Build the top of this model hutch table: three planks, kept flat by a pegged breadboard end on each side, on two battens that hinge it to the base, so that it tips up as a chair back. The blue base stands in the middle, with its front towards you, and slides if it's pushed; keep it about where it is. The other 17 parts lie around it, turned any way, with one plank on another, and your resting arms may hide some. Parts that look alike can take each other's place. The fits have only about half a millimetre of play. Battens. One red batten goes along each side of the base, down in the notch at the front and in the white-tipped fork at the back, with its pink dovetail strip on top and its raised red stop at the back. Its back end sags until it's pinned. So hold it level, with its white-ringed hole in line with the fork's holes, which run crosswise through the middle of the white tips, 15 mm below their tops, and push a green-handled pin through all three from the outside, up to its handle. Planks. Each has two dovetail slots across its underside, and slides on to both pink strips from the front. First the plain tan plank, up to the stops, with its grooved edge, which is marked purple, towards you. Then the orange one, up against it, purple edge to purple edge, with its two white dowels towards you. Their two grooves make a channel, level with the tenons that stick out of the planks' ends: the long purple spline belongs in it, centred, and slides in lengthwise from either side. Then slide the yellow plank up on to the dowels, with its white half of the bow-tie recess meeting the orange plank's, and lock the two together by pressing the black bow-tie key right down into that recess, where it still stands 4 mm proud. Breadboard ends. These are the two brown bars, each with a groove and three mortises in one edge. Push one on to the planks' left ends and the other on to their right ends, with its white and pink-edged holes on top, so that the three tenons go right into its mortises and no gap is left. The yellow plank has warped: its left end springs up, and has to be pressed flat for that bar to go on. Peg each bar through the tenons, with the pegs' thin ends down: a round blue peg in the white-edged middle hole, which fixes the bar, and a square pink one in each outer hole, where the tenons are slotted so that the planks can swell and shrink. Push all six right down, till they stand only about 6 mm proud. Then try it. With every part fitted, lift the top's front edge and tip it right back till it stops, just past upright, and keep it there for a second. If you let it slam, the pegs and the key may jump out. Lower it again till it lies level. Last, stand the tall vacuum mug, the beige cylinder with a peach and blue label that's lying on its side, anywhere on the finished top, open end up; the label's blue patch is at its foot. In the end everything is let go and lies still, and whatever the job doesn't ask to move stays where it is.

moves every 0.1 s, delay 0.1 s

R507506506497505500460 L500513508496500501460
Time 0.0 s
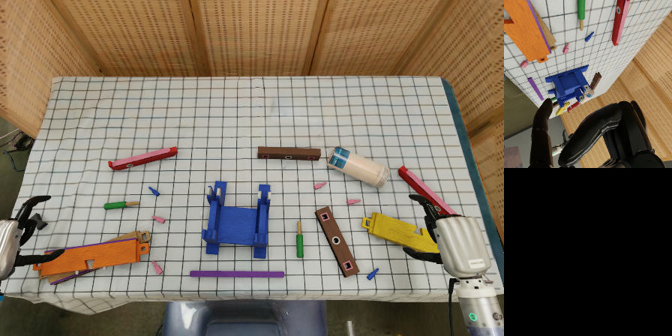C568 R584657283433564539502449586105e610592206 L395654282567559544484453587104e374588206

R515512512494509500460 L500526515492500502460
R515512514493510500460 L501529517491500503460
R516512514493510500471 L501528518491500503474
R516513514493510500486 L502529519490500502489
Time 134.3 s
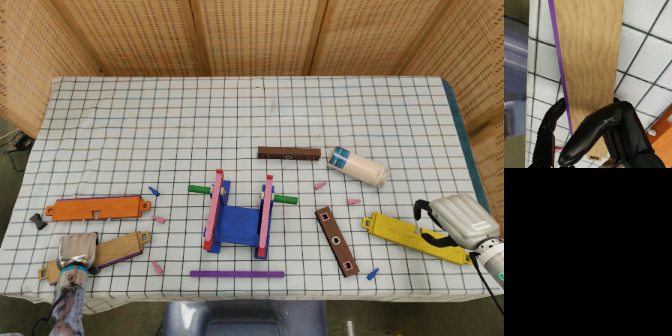C568 R592662283450586491481499598028e603562215 L393708271521597492468515594063e384606228

L500500500500500500488
L500500500500500500488
L500500500500500500488
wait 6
L500488501
L500477501
L508463512501502501490
L517456520501503501490
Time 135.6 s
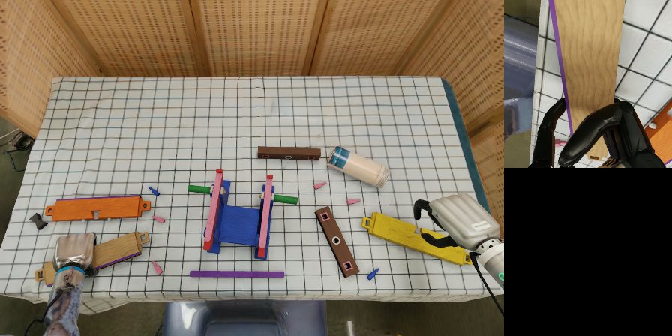C568 R592662283450586491481499598028e603562215 L394703271521597490469516594063e383602229

L529454529502504500490
L532456530502504500490
L537459531502505499490
L537460530501506499490
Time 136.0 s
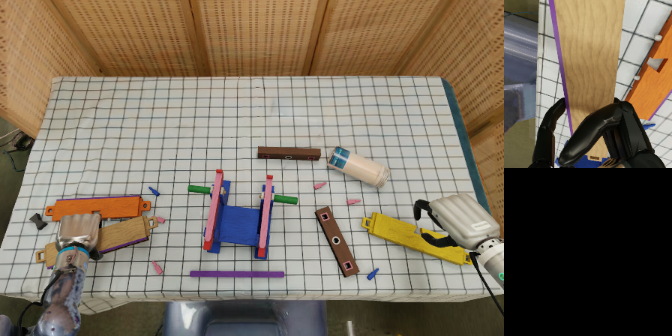C568 R592662283450586491481499598028e603562215 L405686280520597490473516595063e386592238

L540461529501506500490
L541462528502506500490
L545464524502507500490
L546465522502507500490
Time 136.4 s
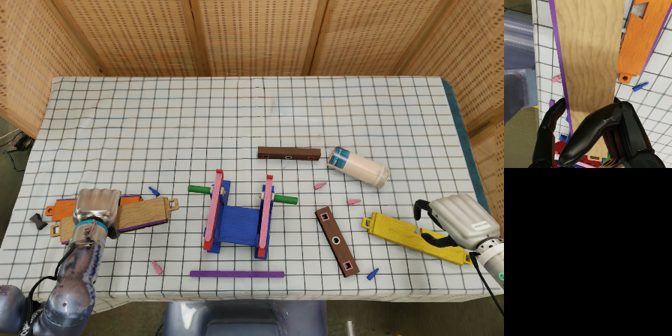C568 R592662283450586491481499598028e603562215 L423670292519597488482516597063e396581249

L543473515501506499490
L537479510501505500490
L533483506501505500490
L524488505502503500490
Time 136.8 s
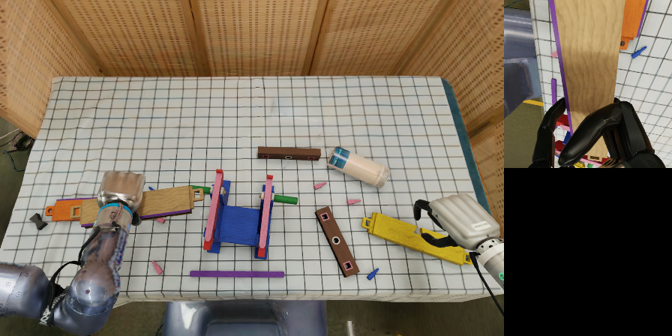C568 R592662283450586491481499598028e603562215 L436662295519597487489516598063e404576256

L524492499501503500490
L530494493500504500490
L539494492500506500490
L525496495500504500490
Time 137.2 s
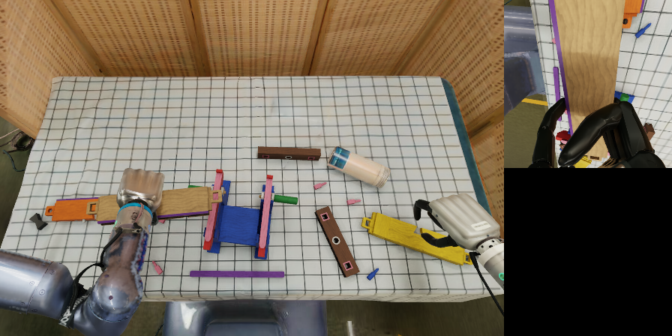C568 R592662283450586491481499598028e603562215 L449659294518597486495516599063e414577261

L524498492501504500490
L527500487501504500490
L535502482500506500490
L522501488500504500490
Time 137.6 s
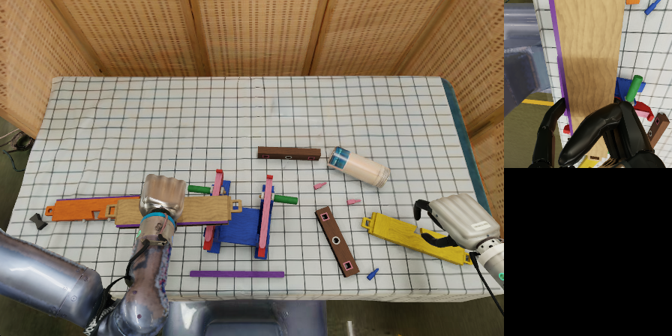C568 R592662283450586491481499598028e603562215 L458660290517597485500515599063e423579264

L522503487501503500490
L525505483501503500490
L531508478500506500490
L519504486500503501490
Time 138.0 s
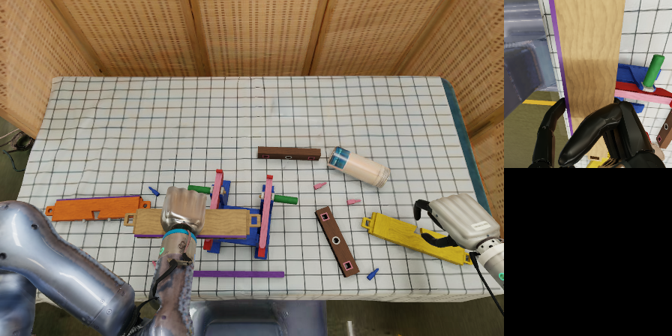C568 R592662283450586491481499598028e603562215 L470662283517597484505515599063e436584266

L518506486500503501490
L522508482501503500490e535505497
L527511476500505500490e542505494
L517507485500504501490
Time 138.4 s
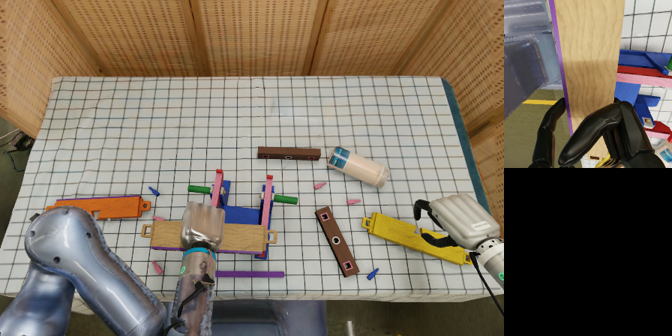C568 R592662283450586491481499598028e603562215 L477665277517597484508515598063e447587265

L516509485500503501490
L517512484501502501490
L519513482500503500490e533503489
L515509486501503500490e528496489
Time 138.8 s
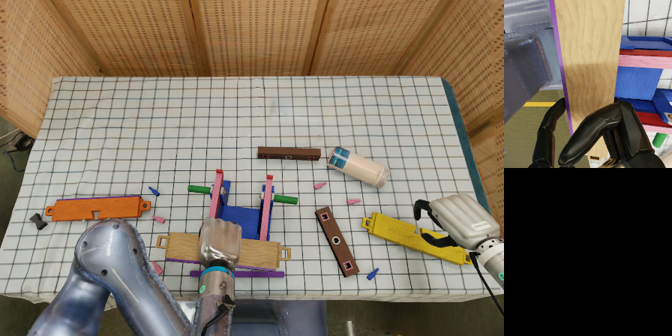C568 R592662283450586491481499598028e603562215 L484669270516597483512516598063e458591263

L509504492501503501490
L504508497
L501510500
L501510500e508497496
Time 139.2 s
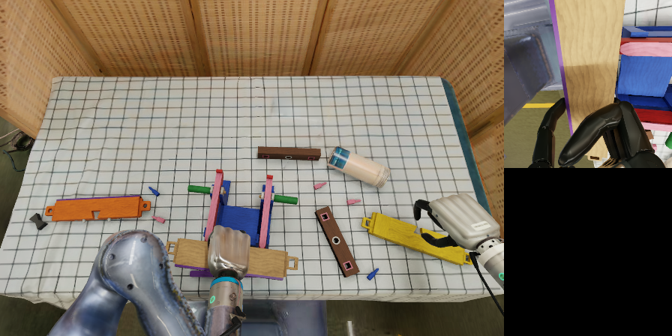C568 R592662283450586491481499598029e603562215 L488673267515597483515515598063e465591260

L501508501e509495496
L502506502
L502506502
L501505500
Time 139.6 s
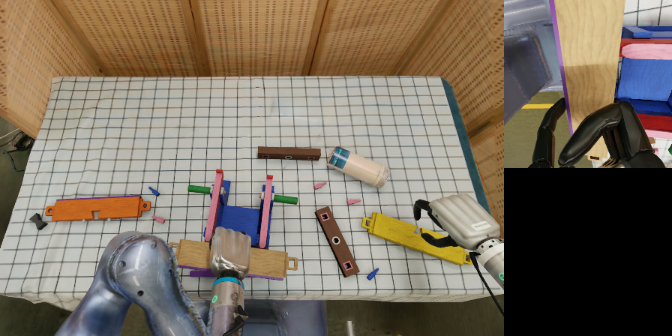C568 R592662283450586491481499598029e603562215 L488676267515597483514515598063e467591259

L501504500
L500506500e505498497
L500505499e505497498
L500505498
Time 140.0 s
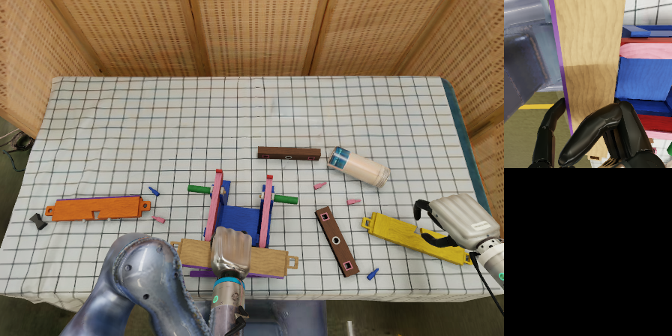C568 R592662283450586491481499598029e603562215 L488677268515598484514513598063e468591259

L500505498
L500505498
L500504497
L500504497
L500505497
L500505497
L500504497
L500504497
L500505497
L500505497
L500505497
L499502500
L499499502
L500499504
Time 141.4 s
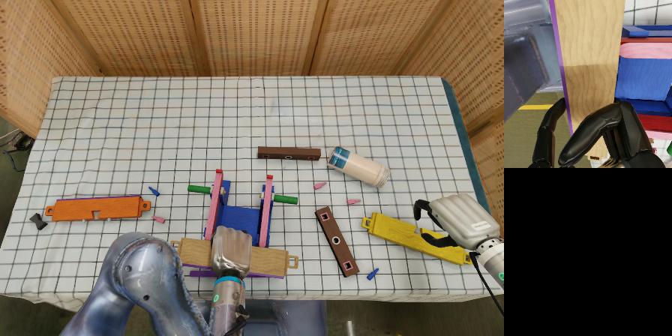C568 R592662283450586491481499598029e603562215 L489677268515597484515514598063e468590259

L500500505
L500500506
L500500507
L500500505
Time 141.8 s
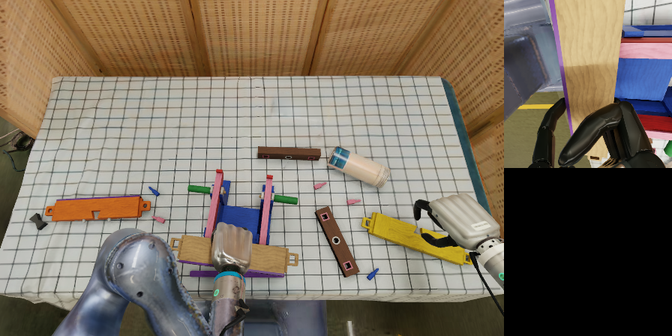C568 R592662283450586491481499598029e603562215 L489677270515597483515515598063e467589259

hold
hold
hold
L500500503
L500500506
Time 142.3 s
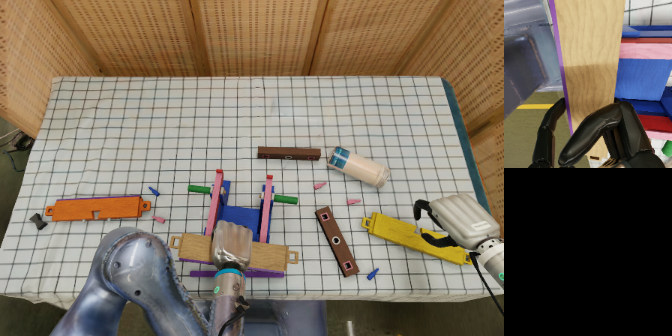C568 R592662283450586491481499598029e603562215 L489677271515597483515515598063e466588260

L500499507
L500499507
L500499505
L500499502
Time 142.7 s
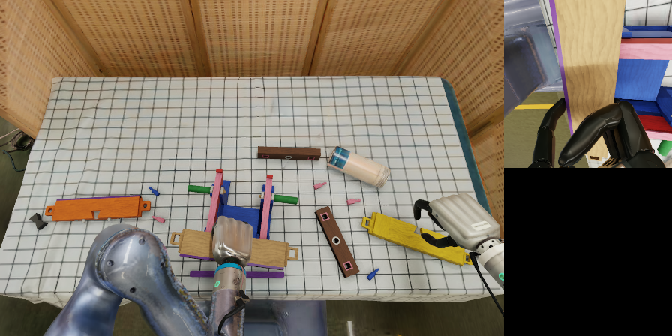C568 R592662283450586491481499598029e603562215 L489677273515597483515515598063e465587260

hold
hold
L500499500501500500514
L500499500501500500511
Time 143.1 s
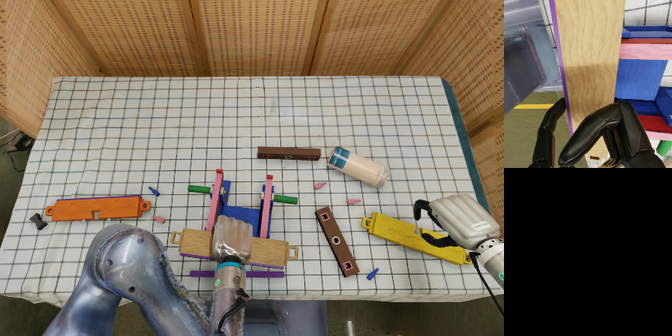C568 R592662283450586491481499598029e603562215 L489677273515597483514515598063e465587260

L500500500500500500506
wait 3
L501500500
L501499500
L501499503
L502500506
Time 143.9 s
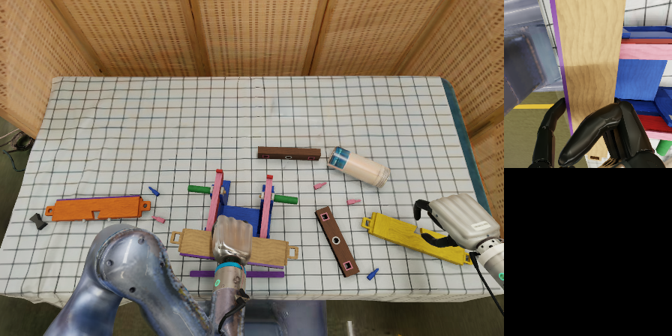C568 R592662283450586491481499598029e603562215 L489677273515597483514515598064e464587260

L501500505
L501500506
L501500507
L501500505
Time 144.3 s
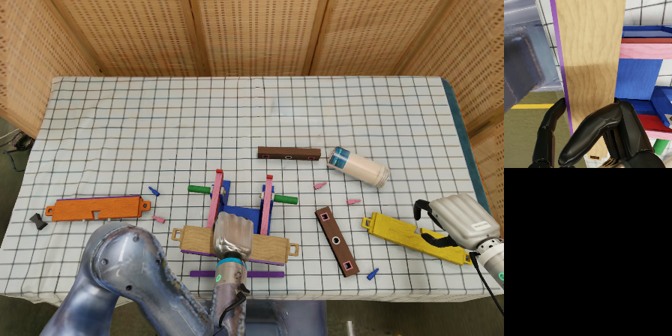C568 R592662283450586491481499598029e603562215 L489677276515597483514515598064e463586261

L500500505
L501500507
L501500505
hold
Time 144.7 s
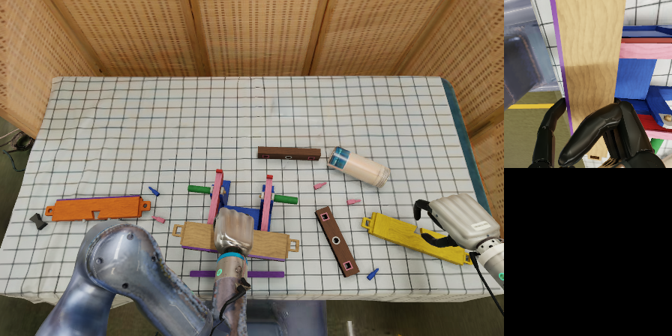C568 R592662283450586491481499598029e603562215 L490676278515597483514515598064e463586261

hold
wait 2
L501500511
L502499521
L503499527
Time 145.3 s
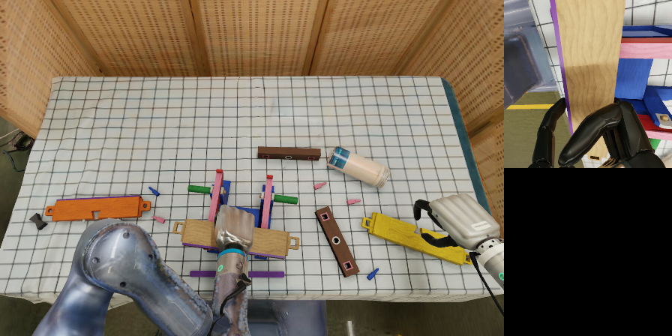C568 R592662283450586491481499598029e603562215 L490676282515597483515515598064e461584262

L503499527
L503499526
L503499526
L503499526
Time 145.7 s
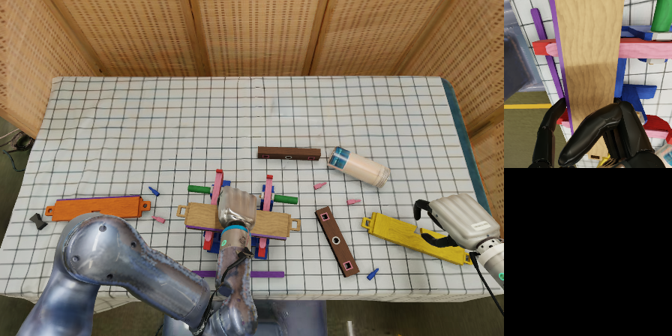C568 R592662283450586491481499598029e603562215 L491676292515597483515515598064e457582263

L503500527
L503500526
L502500524
L501500515
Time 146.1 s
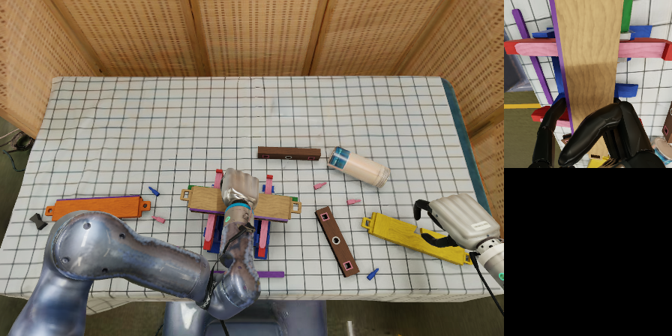C568 R592662283450586491481499598029e603562215 L492676301515597483515515598064e455582264

L501500512
L501501511
L501501512
L501501509
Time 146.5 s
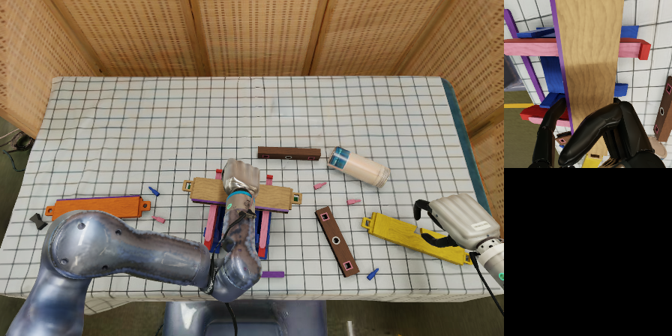C568 R592662283450586491481499598029e603562215 L493676307515597483515515598064e454582264

L501501507
L501502505
L500502505
L500502505
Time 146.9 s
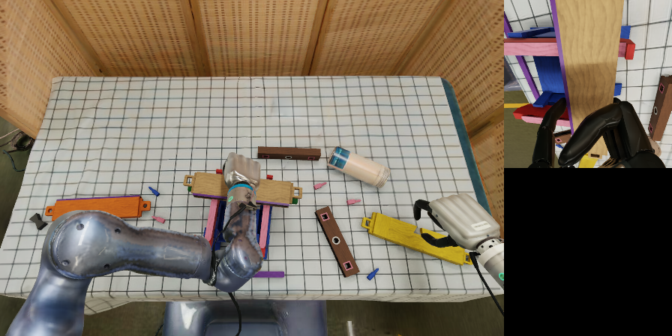C568 R592662283450586491481499598029e603562215 L493676310515597483515515598064e454582264

L500502505
L500501503
L500501500
hold
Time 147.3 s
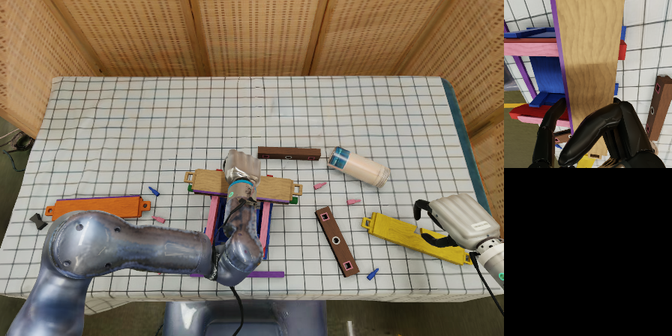C568 R592662283450586491481499598029e603562215 L494676312515597483514515598064e454582264

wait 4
L500501499500500501511
L500501499500500501511
L501500500500500500507
hold
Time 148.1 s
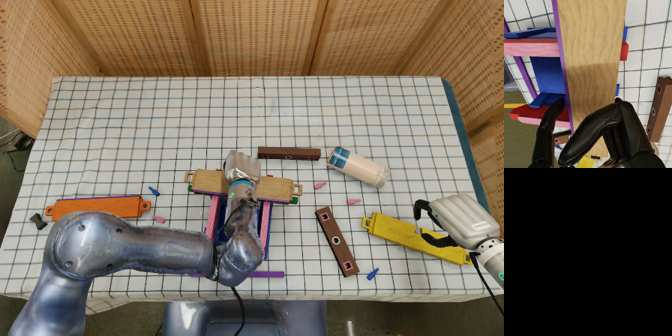C568 R592662283450586491481499598029e603562215 L494676311515597483514515598070e455582264

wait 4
L501494500
L502487500
L502484500
L501485500
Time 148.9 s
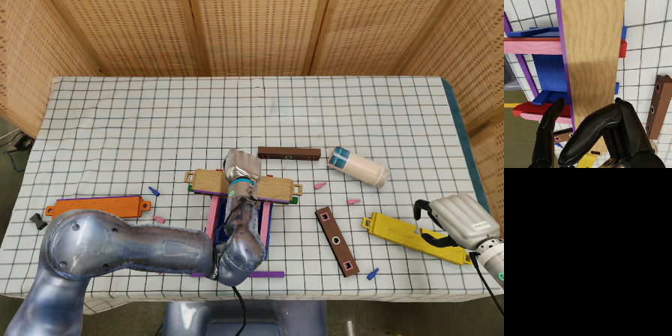C568 R592662283450586491481499598029e603562215 L494673311515597483514515598070e454580264

L500491500
L501496500
hold
hold
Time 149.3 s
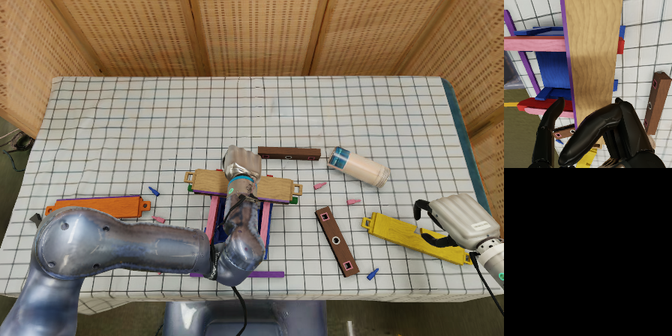C568 R592662283450586491481499598029e603562215 L494670312515597483514515598071e453578264

hold
L496492500
L491484500
L477485501
L467491500500498500500
L463495500
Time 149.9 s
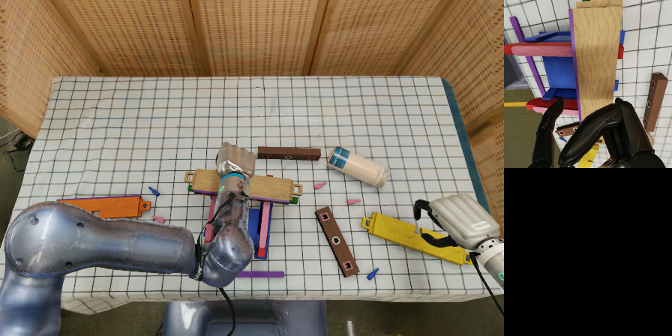C568 R592662283450586491481499598029e603562215 L489666311515597483514515598071e448574264

L463496500501498500500
L462498500
L460499499500498501500
L475499499
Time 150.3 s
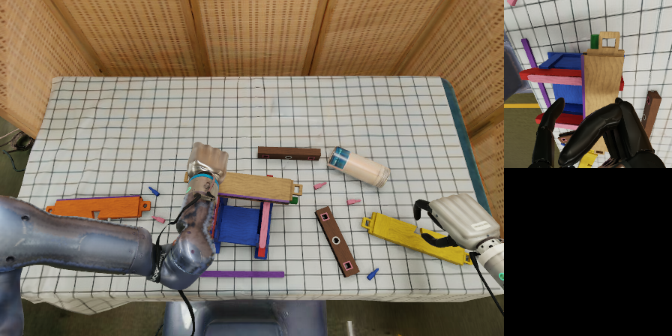C568 R592662283450586491481499598029e603562215 L472664310515597484512514598071e436570264

L476501499
L469502499500499500500
L459503498500497500500
L475502498
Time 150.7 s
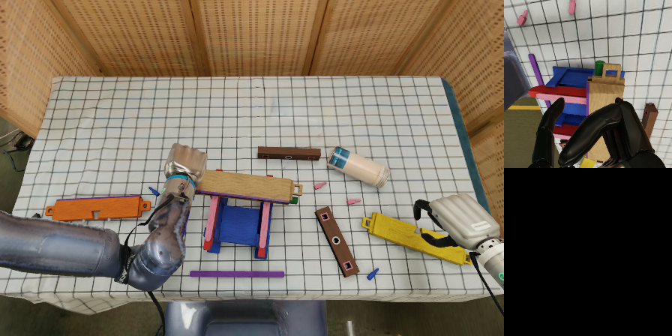C568 R592662283450586491481499598029e603562215 L463664310516597484510514598071e428569263

L476504498
L470505498500499500500
L459506498499497501500
L475504499
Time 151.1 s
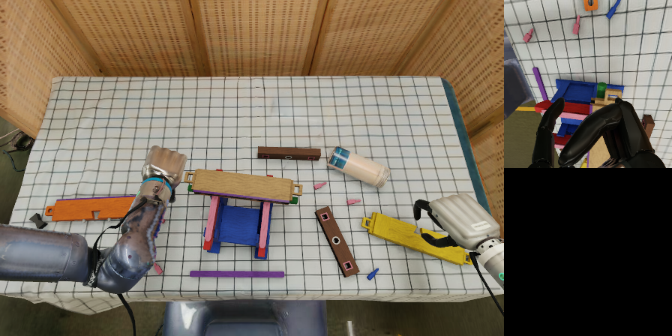C568 R592662283450586491481499598029e603562215 L449666309516597484508514599071e419568261

L476505499
L471508498500499500500
L460511496
L476507497
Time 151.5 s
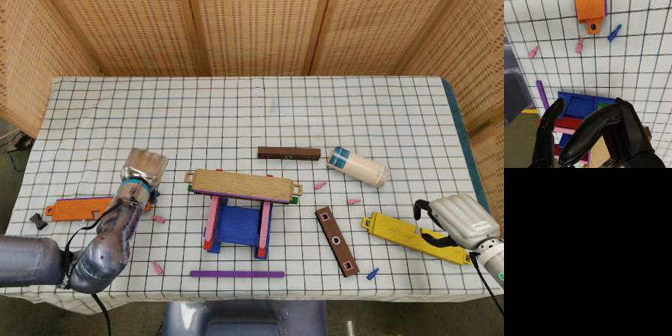C568 R592662283450586491481499598029e603562215 L439669309516598485507514599071e411569258

L476508498499498500500
L472511499
L461514498500497501500
L475509498
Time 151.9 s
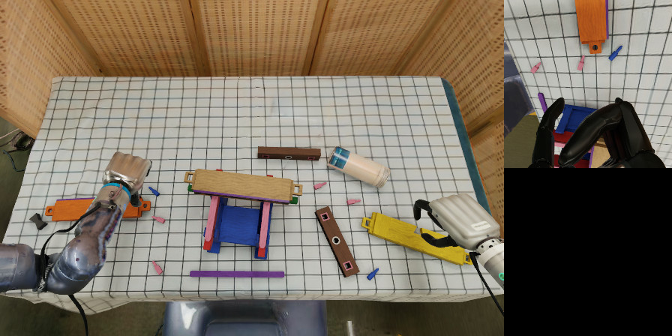C568 R592662283450586491481499598029e603562215 L428672308516598485505514599071e404570254

L476510497
L472514498500499500500
L462518496499497500500
L478511497
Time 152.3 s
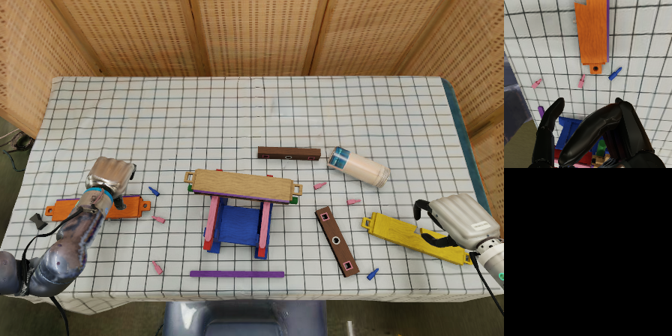C568 R592662283450586491481499598029e603562215 L417677308517598486503514599071e398573250

L478512497
L474515498500499500500
L464520496
L479514496
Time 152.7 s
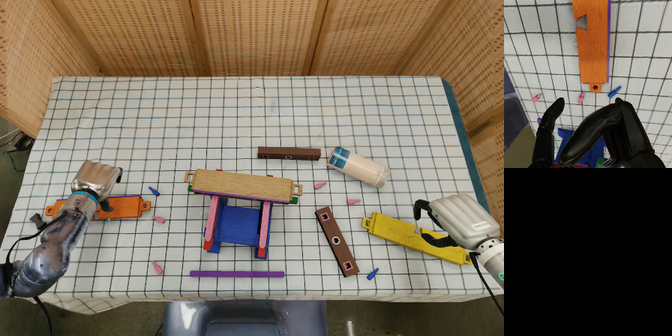C568 R592662283450586491481499598029e603562215 L407682307517597486502514599071e393577246

L479514496499498500500
L475518497
L467521496
L480514497
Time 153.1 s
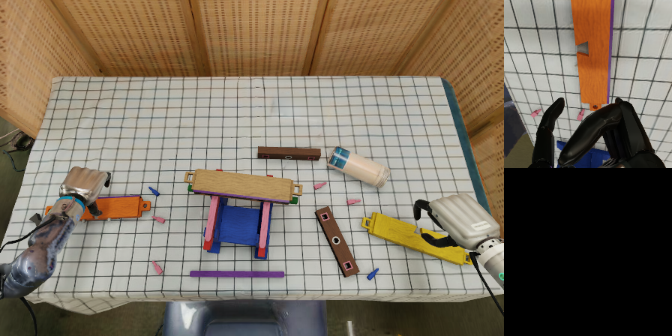C568 R592662283450586491481499598029e603562215 L399687306518597486500514599071e389581243

L483513498500499501500
L481515499
L478516496499498500500
L483513497
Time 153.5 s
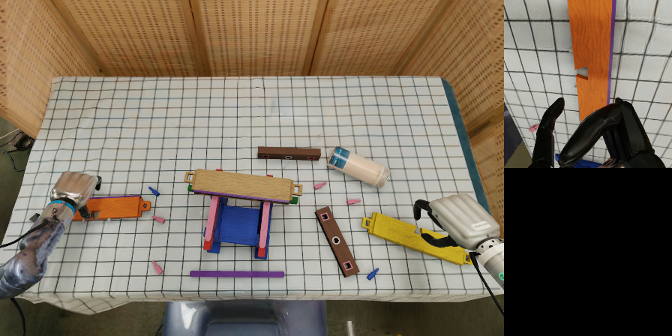C568 R592662283450586491481499598029e603562215 L390693305517598486498515599071e386586240

L488510498
L491510498
L494510498
L496509499
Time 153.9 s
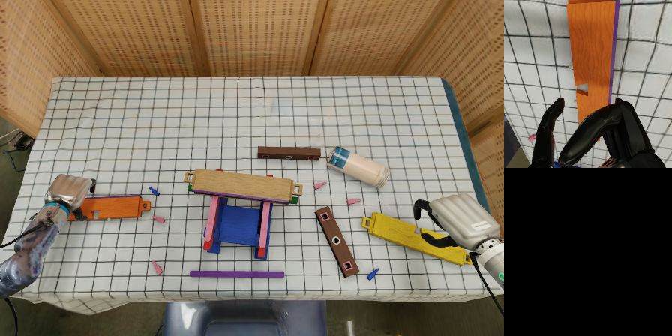C568 R592662283450586491481499598029e603562215 L386697305517598486498515599071e385590238

L497508499
L496508499
L496508498
L497507498
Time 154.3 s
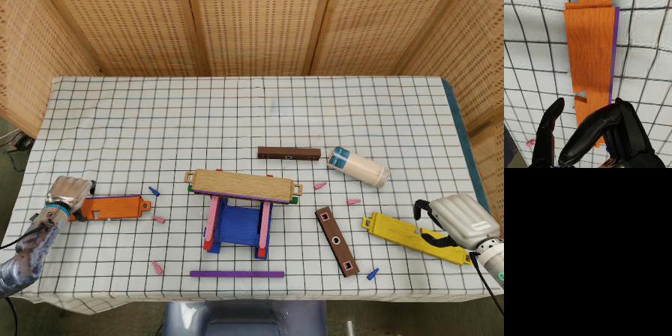C568 R592662283450586491481499598029e603562215 L384699305517598486498515599071e385592237

L499505499
L500503499
hold
hold
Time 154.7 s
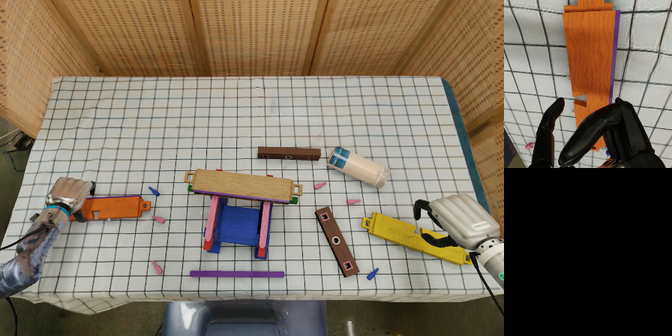C568 R592662283450586491481499598029e603562215 L384701305517597486498515599071e385594237

hold
L500506499
L500510499
L500510499
L500509499500499500500
L500508500
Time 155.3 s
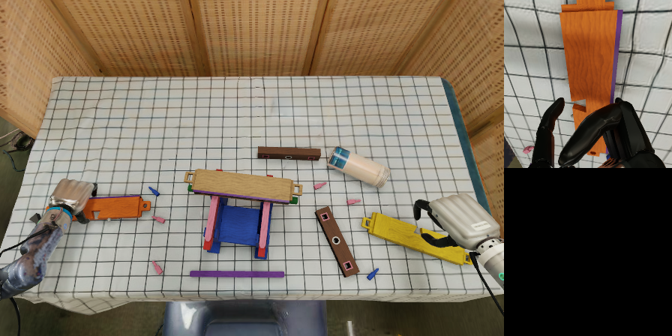C568 R592662283450586491481499598029e603562215 L384704305517597486498515599071e385597236

L500508499
L499505499
L500504499
L500505500
